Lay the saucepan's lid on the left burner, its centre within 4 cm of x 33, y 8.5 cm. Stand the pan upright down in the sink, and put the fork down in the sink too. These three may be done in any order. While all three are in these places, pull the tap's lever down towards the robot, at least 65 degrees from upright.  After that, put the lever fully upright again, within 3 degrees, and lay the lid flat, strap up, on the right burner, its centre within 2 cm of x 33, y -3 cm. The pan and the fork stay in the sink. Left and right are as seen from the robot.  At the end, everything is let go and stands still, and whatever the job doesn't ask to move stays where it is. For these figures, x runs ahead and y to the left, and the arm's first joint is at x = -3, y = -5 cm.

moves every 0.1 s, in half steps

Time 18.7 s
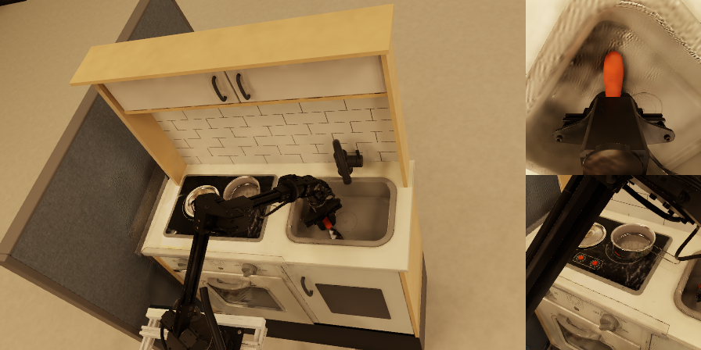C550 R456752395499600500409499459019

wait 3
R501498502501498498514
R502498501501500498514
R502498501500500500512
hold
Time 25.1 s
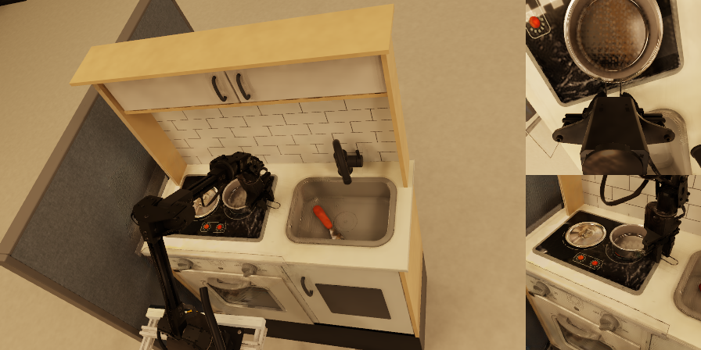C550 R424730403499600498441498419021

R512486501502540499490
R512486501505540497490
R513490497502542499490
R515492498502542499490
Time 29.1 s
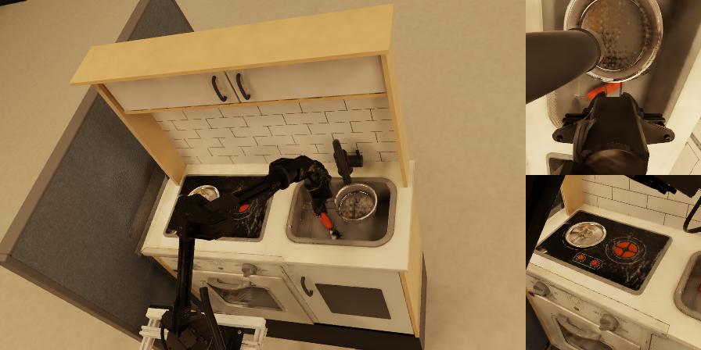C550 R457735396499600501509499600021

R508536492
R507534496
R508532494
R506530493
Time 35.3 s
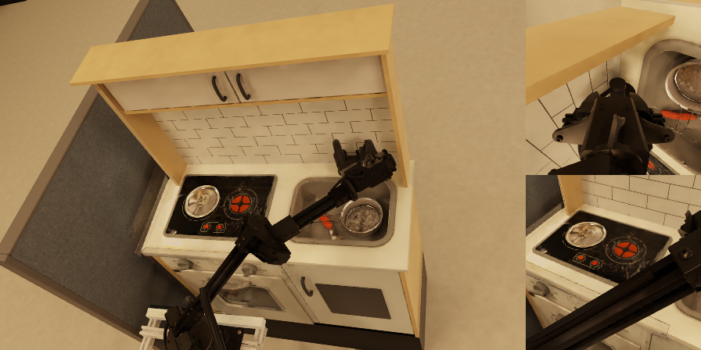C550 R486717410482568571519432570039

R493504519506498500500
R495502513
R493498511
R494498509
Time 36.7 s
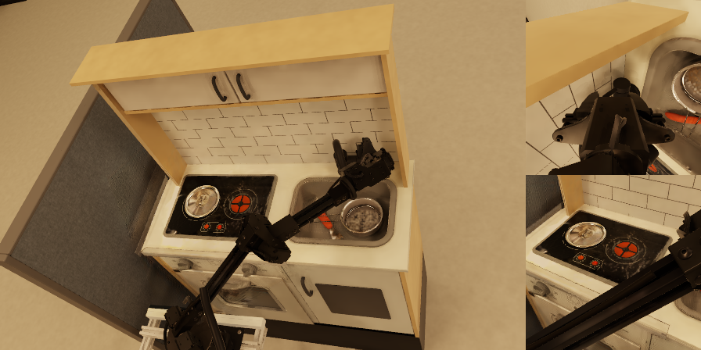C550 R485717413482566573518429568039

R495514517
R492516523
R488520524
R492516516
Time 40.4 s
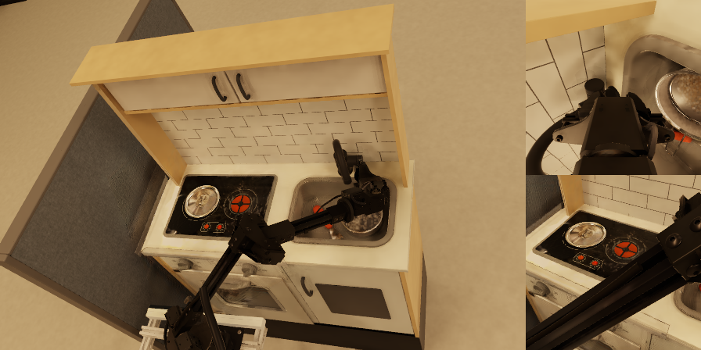C550 R481728410484556581515420558031

R476448535501498498490
R486442538
R492432547504496499500
R497430553505494497500
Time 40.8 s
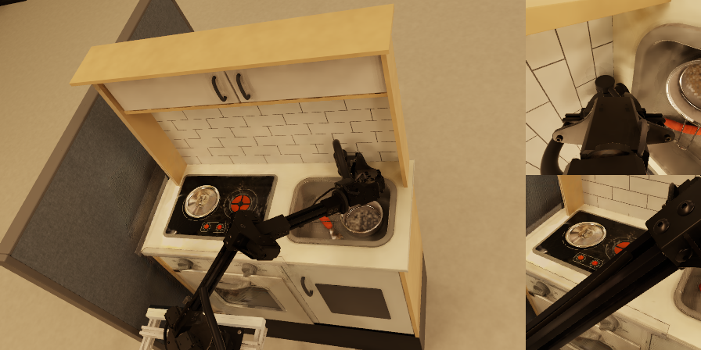C550 R481724413485559579518423561025

R498444547505494497500
R495456542507494496500
R489470536507494498500
R487476534506496500500
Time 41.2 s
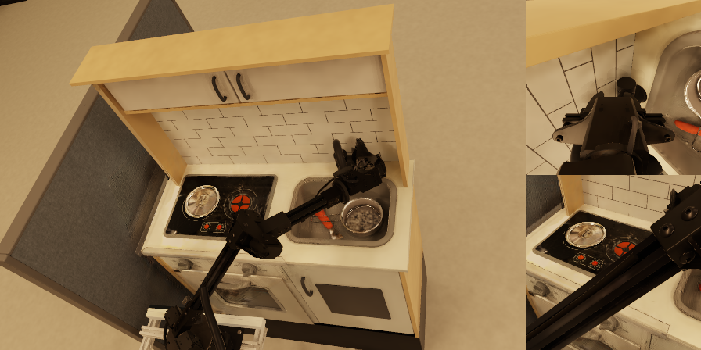C550 R483719417486558580517422560025

R487474534504496501500
R489472536504494499500
R485474535506494500500
R484476529506494500500
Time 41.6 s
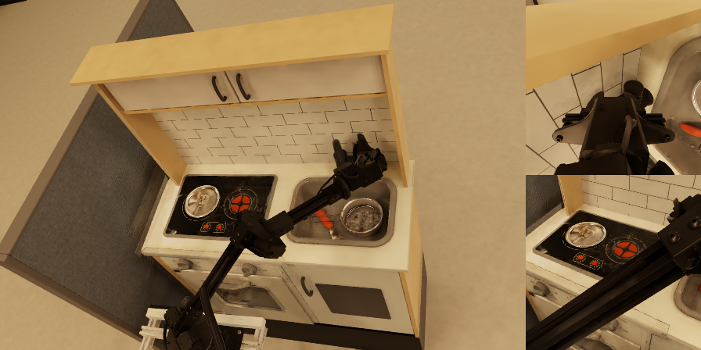C550 R484718419486558580517422560025

R482478522504494499500
R480478522504494501500
R480478522504494501500
R482478522504494501500
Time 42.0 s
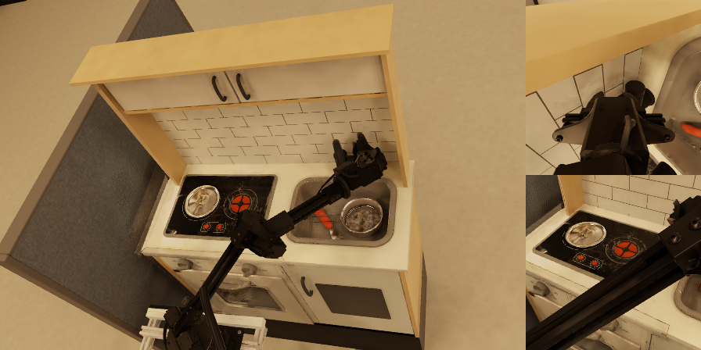C550 R484717419486558580517422560025

R485482519504496499500
R486486513
R489490512
R491494510
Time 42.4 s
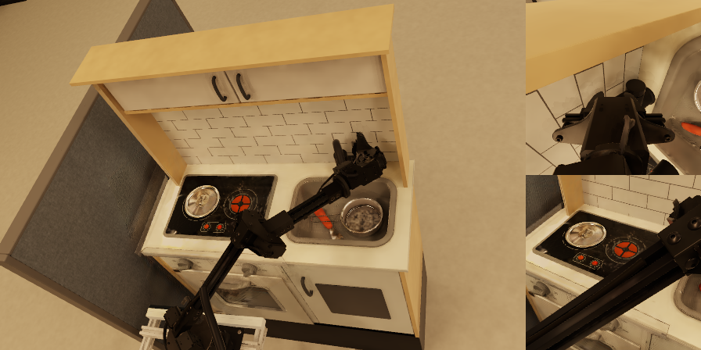C550 R483717419485559580517422560025

R494494509
R494494507
R494496507
R496496507
R511488482
R526480457
R529480437486498498500
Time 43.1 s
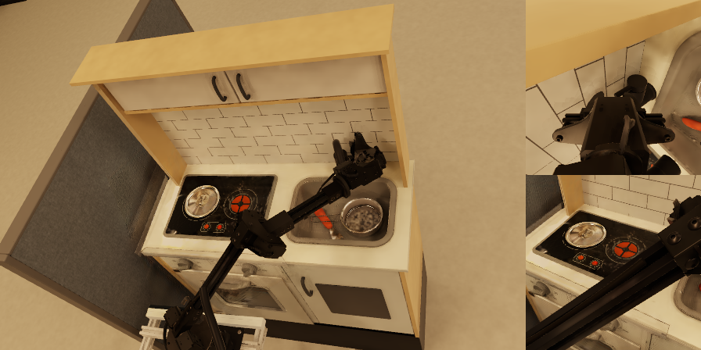C550 R481716419481558579516422561025

R538482419471502492500
R548484403462508488500
R547486397460510488500
R551486391460512488500
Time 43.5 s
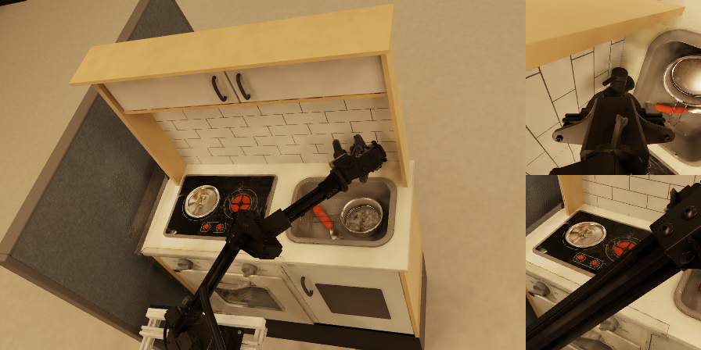C550 R482713410481574565509435576025

R549484391460512488500
R542484395458512487500
R534484399458512487500
R512476414458510493500
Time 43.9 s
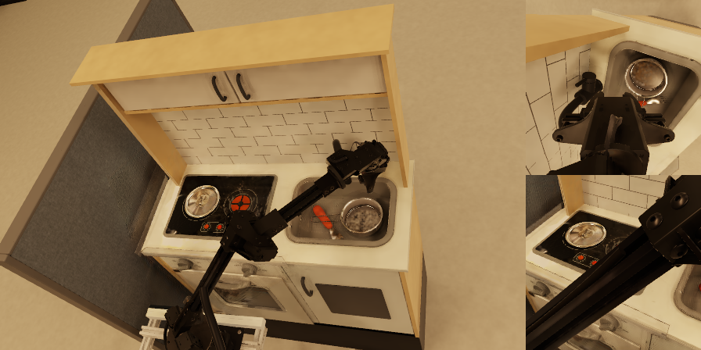C550 R486710395489591540505461592025

R493466424457508497500
R471464443459506498500
R454466461461506500500
R463474476471504501500
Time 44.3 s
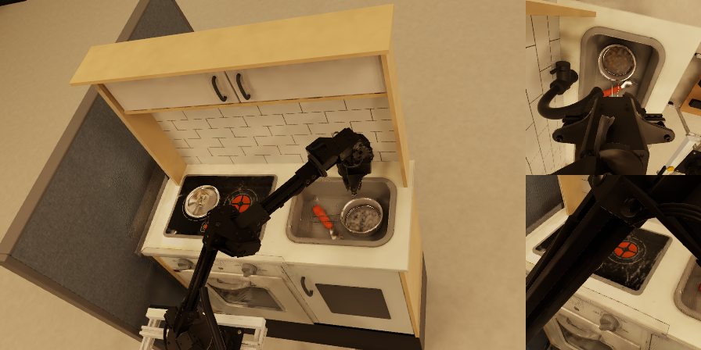C550 R478704389489598516506485599025

R459488483481504493500
R452502477484508490500
R441498479483506487500
R467490483488504489500
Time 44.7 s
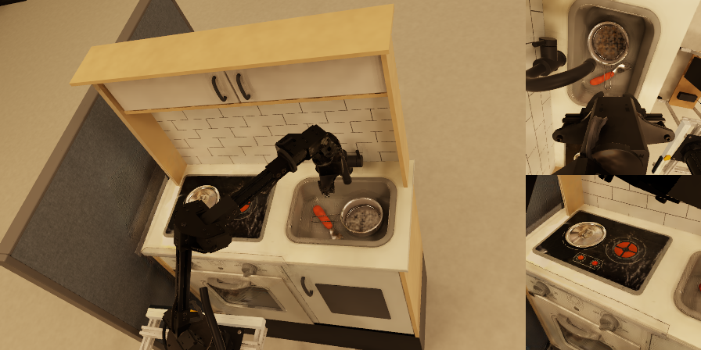C550 R465704389492600506505495600025

R470498490492500490500
R461510490491498487500
R453514490490496489500
R448510501494484490500
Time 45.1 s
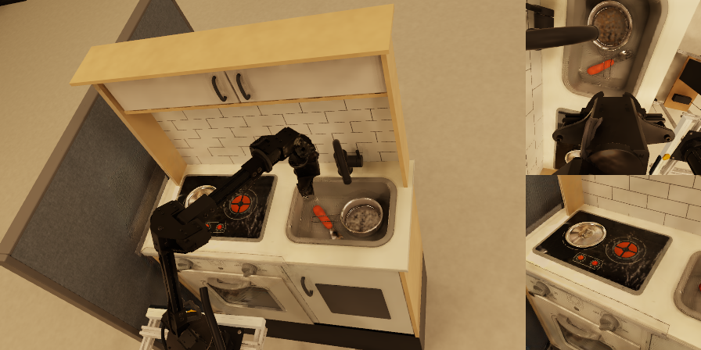C550 R454706391496600502500498600025

R450512503498474493500
R467510500497478495500
R466510504497478495500
R459514506497474495500
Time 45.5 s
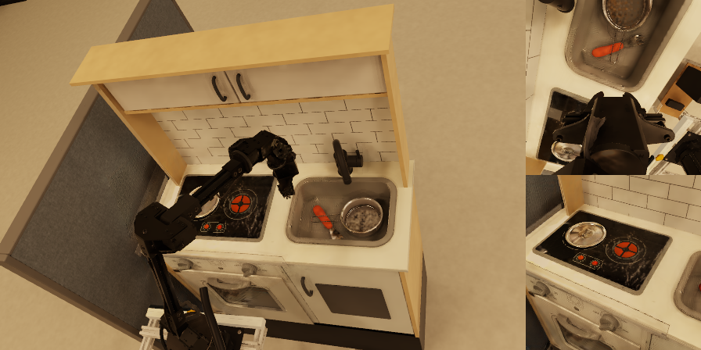C550 R442709395497600501483499599025

R468512502497478497500
R467510506499476496500
R461516508499472496500
R470514505499476496500
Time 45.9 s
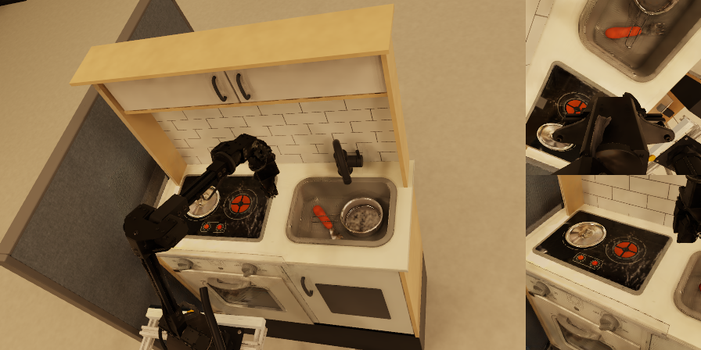C550 R431712399497600500464499593025

R466512510499474496500
R462514513499472496500
R469512507499478496500
R466514510499476496500
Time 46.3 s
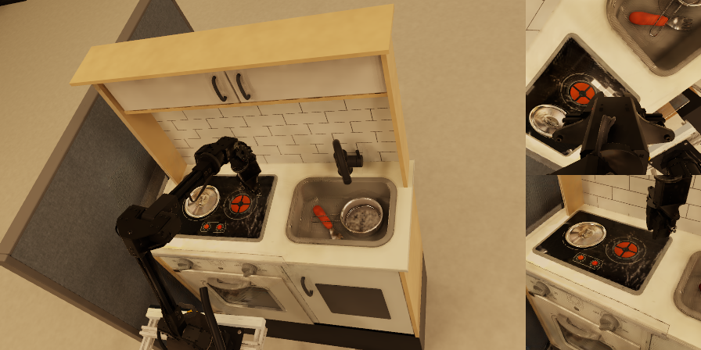C550 R421714402497600500447499585025

R461516515499470496500
R470514511499476496500
R468516512499476498500
R461522515499472498500
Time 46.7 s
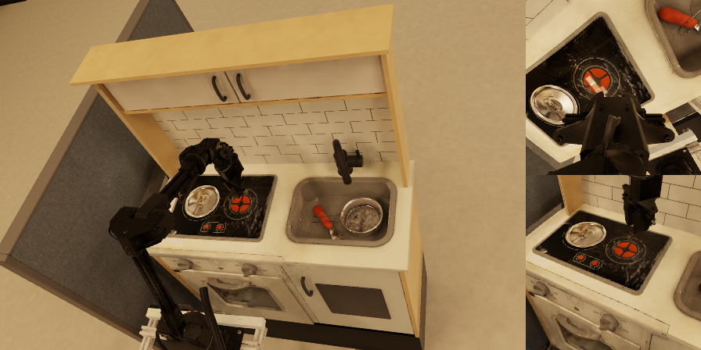C550 R410715406498600502432497573025

R470520511499476496500
R467520514497474495500
R463526517497472497500
R472526513497478497500
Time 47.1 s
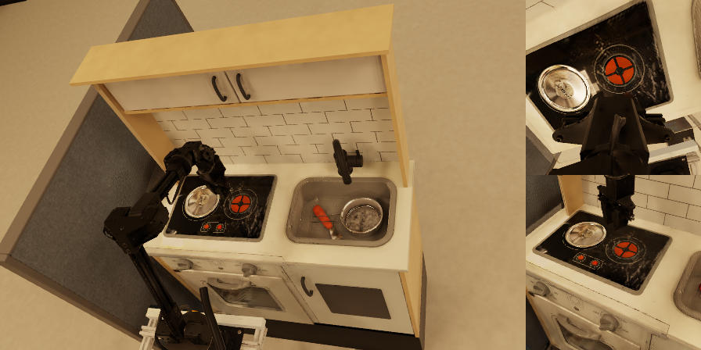C550 R399718409498600501419498558025

R469524517497476497500
R463524523499470496500
R474522520499476496500
R471524517497478497500
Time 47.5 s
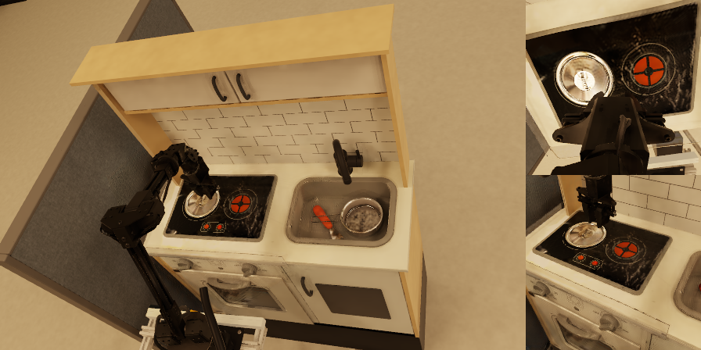C550 R388721413498600501409498541025

R472524520499476496500
R477524519499478496500
R493518513497488497500
R506524510497492497500
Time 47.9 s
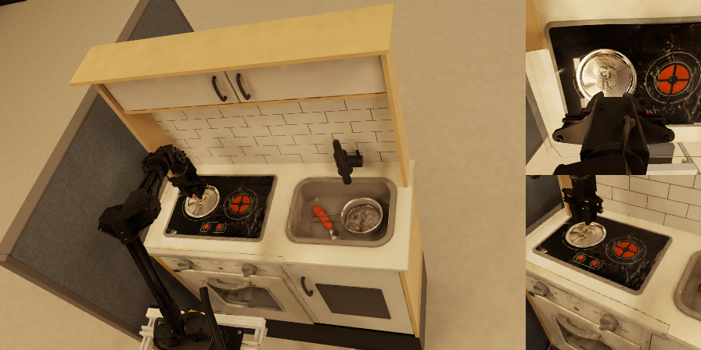C550 R380723416498600501404498528025

R513528507499496496500
R515530506499496496500
R513528505497496495500
R517526506
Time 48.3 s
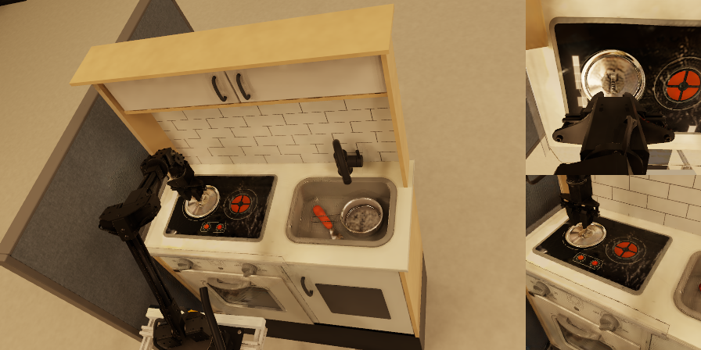C550 R378727417498600500403498524025

R519524507499498498500
R519522505
R521520506499498496500
R521520506
